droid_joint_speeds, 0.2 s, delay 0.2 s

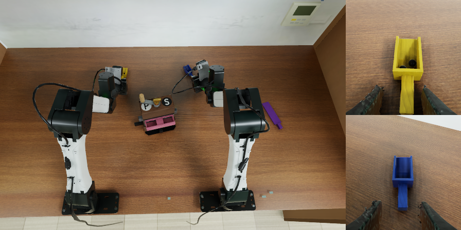R joints 2 127 67 28 -20 -11, 546 -165 46, 78 37 -51, 43 -90 0, 38. L joints -6 131 65 35 1 1, 552 190 15, 85 -11 -51, -13 -99 0, 40. Camera -46 -36 878, 43 -2 -90, -2 -100 2

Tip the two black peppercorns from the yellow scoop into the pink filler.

[0.00, 0.01, -0.01, 0.01, 0.00, 0.00, 0.59, 0.00, 0.01, 0.00, 0.00, 0.00, 0.00, 0.58]
